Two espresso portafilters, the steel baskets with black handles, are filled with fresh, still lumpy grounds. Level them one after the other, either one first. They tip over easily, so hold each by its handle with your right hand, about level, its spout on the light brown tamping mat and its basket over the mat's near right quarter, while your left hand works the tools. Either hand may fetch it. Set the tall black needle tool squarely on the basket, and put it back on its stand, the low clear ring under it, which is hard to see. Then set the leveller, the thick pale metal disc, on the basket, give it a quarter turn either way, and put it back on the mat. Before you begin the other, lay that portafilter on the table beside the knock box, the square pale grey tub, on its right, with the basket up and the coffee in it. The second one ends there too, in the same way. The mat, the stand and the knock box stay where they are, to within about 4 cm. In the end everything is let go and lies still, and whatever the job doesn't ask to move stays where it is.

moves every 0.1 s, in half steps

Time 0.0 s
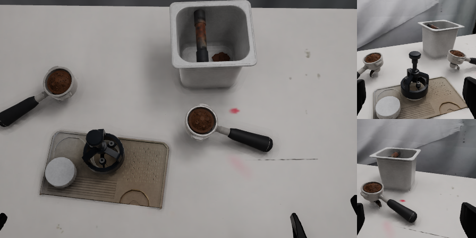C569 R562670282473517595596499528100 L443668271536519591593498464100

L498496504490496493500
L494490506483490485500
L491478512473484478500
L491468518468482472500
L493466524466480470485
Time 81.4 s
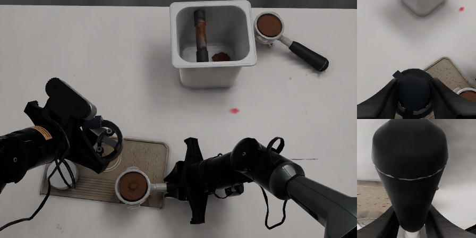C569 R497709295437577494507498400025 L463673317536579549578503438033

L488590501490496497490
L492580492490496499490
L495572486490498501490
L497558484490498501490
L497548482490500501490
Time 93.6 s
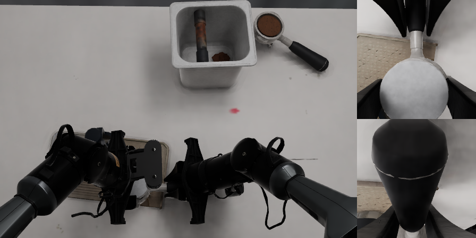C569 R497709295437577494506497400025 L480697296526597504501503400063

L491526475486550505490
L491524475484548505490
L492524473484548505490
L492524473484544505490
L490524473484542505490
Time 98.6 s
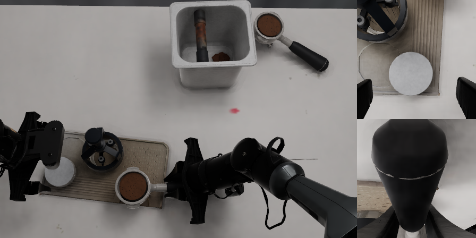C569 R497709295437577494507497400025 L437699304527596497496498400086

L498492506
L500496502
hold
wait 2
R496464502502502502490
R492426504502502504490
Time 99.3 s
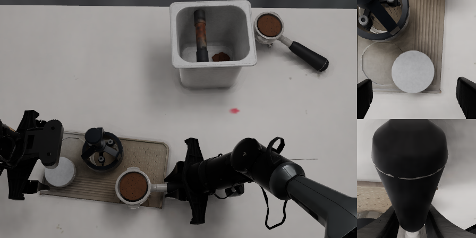C569 R497709295438578493506496400025 L437698305526596498496500400086

R503414514
R510408529506502508490
R527426552508506508490
R546448571508512508490
R558466579506516506490
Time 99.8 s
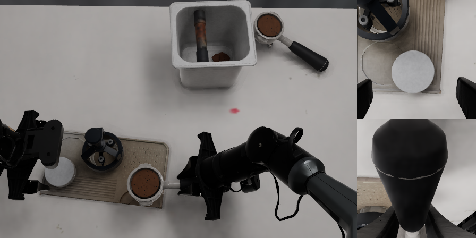C569 R505702296439579490506491401025 L437698305526596498496500400086

R562472580506516506490
R562474576506516506490
R564478574506516506490
R545478561506512506490
R547476561508512506490
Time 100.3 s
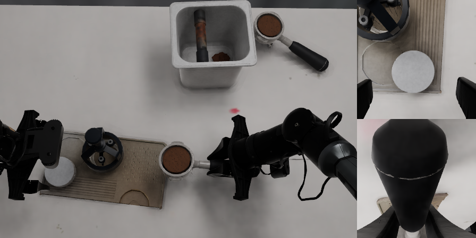C569 R519703306439579493496489401025 L437698305526596499496500400086

R552474563508512506490
R564476568508514508490
R551476561508514506490
R551476561510514507490
R555474561510514507490
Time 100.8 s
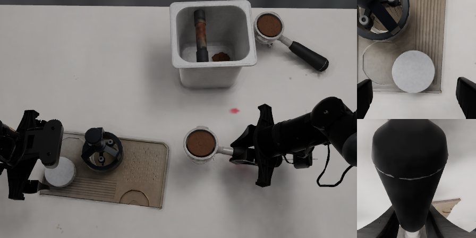C569 R531703313438578497488487402025 L437698305526596499496500400086

R566472566510514509490
R553474559510512507490
R555474559510512507490
R561474560510512509490
R570472564509514511490
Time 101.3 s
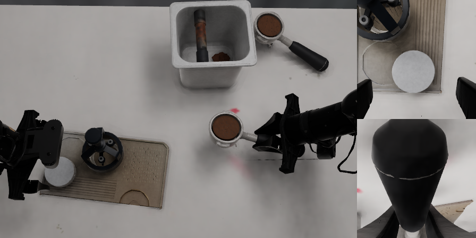C569 R544703320436577502481486403025 L437698305526596499496500400086

R557472557512512509490
R557472557514514509490
R561472560513514511490
R570472564513516513490
R557472559513514511490
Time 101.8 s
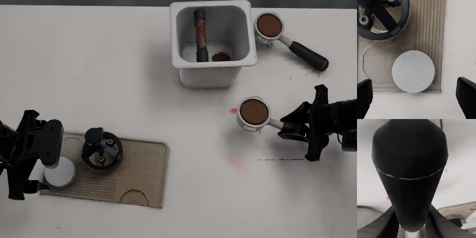C569 R557704327434574508473486405025 L437698305526596499496500400086

R552468567515516511490
R552466575515516511490
R559464584517520513490
R546466569518516509490
R536462578520518507490
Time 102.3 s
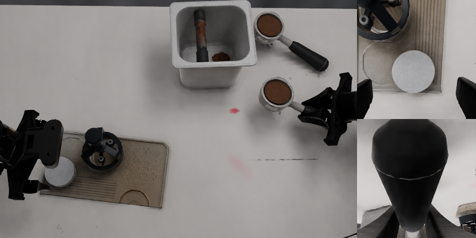C569 R568704337432572517464488407025 L437698305526596499496500400086

R525460592522518507490
R519458593522518507490
R514458599524518507490
R510460601524518505490
R507482583522514503490
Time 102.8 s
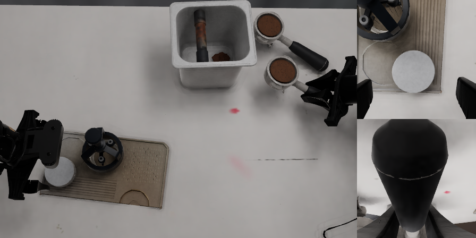C569 R571705349432569526458493409025 L437698305526596499496500400086

R505498560518510503490
R502502540514506503490
R500500532512504503490
R500492532514506503490
R500486532514506503490
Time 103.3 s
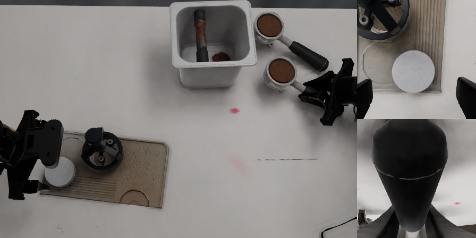C569 R571711351432569527457493410025 L437698305526596499496500400086

R500484530514506501490
R502488528512506501490
R505494524508506500490
R505500522506506500490
R507502520506506498490
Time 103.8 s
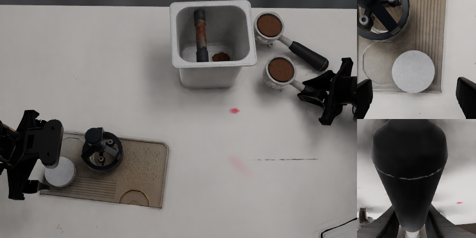C569 R571712352432568528457494410025 L437698305526596499496500400086

R505500520506506498490
R507500520506504498490
R507500520506504498490
R507500520506506498490
R505500520506504498490
R505500520506504498490
R507500518506504498490
R505500516504504498490
R505500510
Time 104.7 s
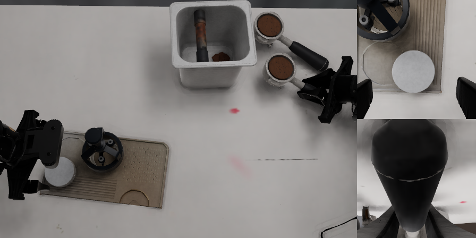C569 R571712353432567530456495410025 L437698305526596499496500400086

R504500506
R504500504
hold
hold
hold
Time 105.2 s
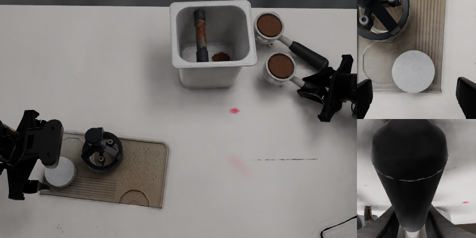C569 R571712354432567531456496410025 L437698305526596499496500400086

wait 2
R500500498500500500530
R500500498500500500530
R500500498500500500525
R496498496500498502506
R496498496
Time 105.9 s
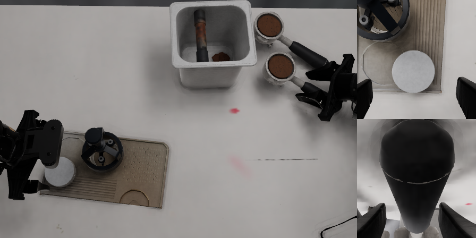C569 R572712355433567532455497411054 L437698305526596499496500400086

R496498496
R496498496
R505478486498498500500
R515458477
R532438472500502498500
R548426471500506496500
R552432475502508494500
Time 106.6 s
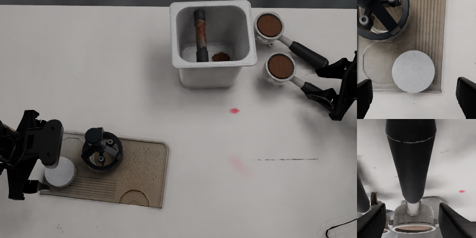C569 R576702352434567533454499411054 L437698305526596499496500400086

R547442481502508494500
R531466486500504496500
R517484487
R509494490
R506496492
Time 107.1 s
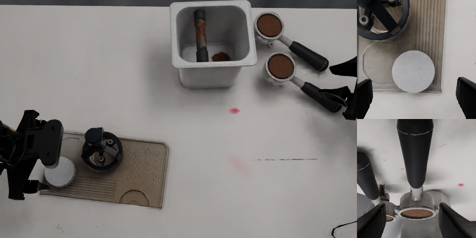C569 R580697351436568535452500412054 L437698305526596499496500400086

R506496494
R508494494
R506496494
R504498496
hold
hold
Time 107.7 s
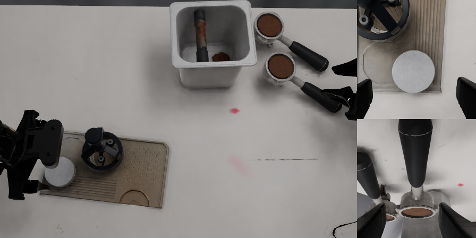C569 R580696350436568535452501412054 L437698305526596499496500400086

hold
hold
hold
hold
hold
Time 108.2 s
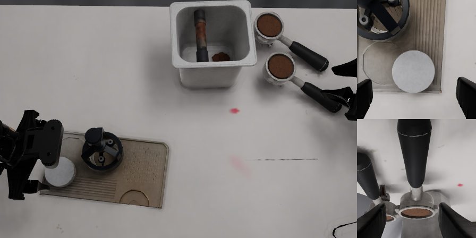C569 R580697350436568535452500412054 L437698305526596499496500400086

hold
hold
hold
hold
hold
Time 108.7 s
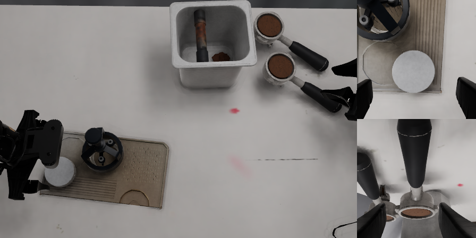C569 R580697350436568535452500412054 L437698305526596499496500400086

done
